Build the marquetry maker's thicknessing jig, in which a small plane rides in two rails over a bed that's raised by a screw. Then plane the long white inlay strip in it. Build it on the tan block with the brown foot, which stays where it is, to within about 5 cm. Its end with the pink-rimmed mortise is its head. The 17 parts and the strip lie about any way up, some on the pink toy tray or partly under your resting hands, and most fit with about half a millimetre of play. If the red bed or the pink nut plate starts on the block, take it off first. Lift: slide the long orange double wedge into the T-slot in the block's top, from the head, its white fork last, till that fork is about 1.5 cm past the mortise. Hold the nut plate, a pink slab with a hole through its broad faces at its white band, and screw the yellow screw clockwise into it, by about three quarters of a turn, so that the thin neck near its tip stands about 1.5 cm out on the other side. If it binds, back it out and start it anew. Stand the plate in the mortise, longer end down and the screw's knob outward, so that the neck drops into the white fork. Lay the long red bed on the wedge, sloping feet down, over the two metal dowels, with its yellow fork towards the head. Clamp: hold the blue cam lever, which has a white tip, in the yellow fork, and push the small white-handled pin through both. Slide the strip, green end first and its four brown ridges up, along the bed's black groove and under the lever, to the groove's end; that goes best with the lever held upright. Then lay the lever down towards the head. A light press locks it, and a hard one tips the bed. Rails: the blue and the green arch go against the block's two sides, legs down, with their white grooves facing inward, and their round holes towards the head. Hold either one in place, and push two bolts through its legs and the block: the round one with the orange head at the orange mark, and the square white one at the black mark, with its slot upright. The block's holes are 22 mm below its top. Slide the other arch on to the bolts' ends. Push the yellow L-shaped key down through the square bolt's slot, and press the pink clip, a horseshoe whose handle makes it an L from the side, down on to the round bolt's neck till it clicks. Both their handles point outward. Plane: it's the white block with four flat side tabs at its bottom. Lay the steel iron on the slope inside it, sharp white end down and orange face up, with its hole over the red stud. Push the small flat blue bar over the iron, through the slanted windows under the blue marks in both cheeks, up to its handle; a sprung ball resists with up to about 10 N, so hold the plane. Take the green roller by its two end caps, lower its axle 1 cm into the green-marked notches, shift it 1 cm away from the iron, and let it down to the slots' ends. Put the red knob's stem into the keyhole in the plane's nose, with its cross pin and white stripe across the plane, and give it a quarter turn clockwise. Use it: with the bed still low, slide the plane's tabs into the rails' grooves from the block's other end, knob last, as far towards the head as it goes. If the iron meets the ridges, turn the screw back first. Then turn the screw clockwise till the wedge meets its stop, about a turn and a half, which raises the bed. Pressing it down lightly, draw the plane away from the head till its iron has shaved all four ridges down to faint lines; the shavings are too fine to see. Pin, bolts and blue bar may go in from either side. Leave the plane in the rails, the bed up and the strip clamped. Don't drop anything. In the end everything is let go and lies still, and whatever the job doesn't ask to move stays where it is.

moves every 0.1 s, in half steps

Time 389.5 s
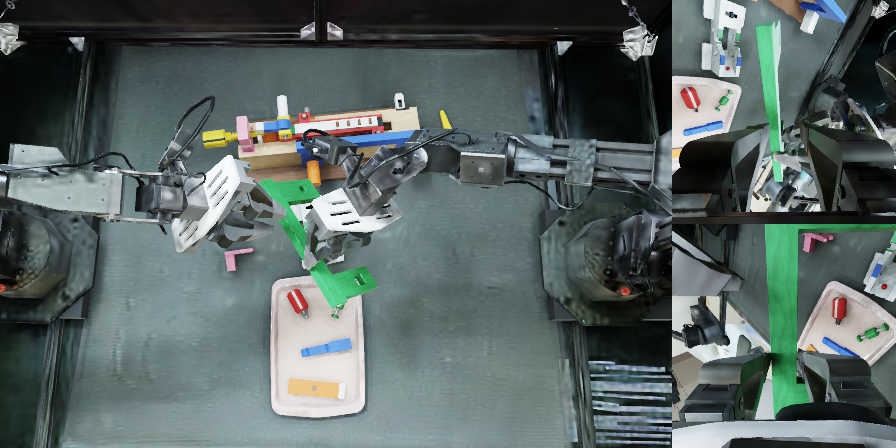C575 R491695290445572458433431471023 L480689303573568508441569458025

R493470507502502508490 L504496490
R493468507501502510490 L504496490
R493470507501500510490 L502496492
R493470507501500510490 L504496490
R493470507502502508490 L504496490
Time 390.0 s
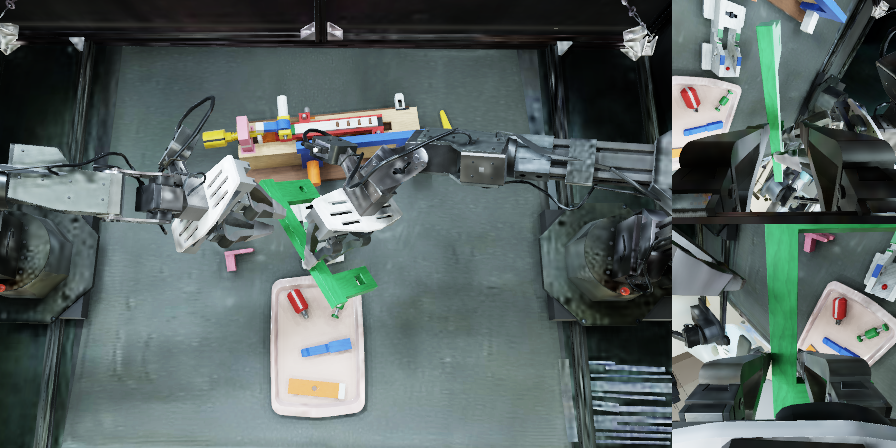C575 R491695290444572458434431471023 L480689303573568508441569458025

R492472509502502508490 L504496490
R493470507502502508490 L502496492
R493470507501500510490 L504496490
R493470507501500510490 L504496490
R493470507501502510490 L504496490
